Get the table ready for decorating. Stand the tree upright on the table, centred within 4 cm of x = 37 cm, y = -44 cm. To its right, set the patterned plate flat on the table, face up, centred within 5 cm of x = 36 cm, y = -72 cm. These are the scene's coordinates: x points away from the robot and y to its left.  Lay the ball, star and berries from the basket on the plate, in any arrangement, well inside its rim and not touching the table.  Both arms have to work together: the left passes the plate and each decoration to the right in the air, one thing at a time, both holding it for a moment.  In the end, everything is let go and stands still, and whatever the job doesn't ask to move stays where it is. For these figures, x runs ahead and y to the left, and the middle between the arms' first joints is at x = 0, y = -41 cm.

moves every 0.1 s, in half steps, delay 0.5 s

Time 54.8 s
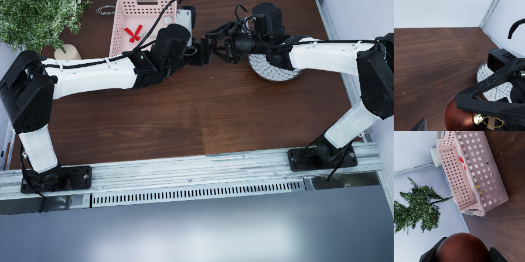C567 R507670394416540536527589465046 L502661390553540575584468457062

R584528522491492457490 L426554505462504531500
R584538522489492455490 L430548505464506531500
R584546526485492453490 L430552505462506531500
R588552528483494451490 L430558507462506533500
R594548532485494451490 L432570507460508535500
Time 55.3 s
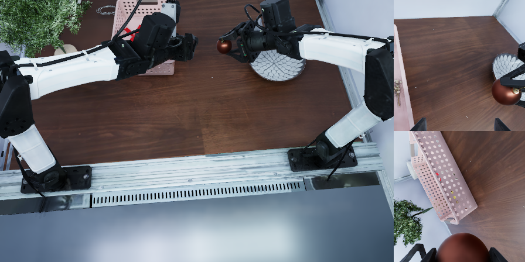C567 R522676397426559533543578455046 L489664393545556570589472464062

R598544531484496449490 L432586505456508537500
R601538533484494449490 L432592503454508537500
R601536533484494447490 L430590501454508537500
R601538533482494447490 L430586501454508535500
R604540529482494447490 L430582499454508535500
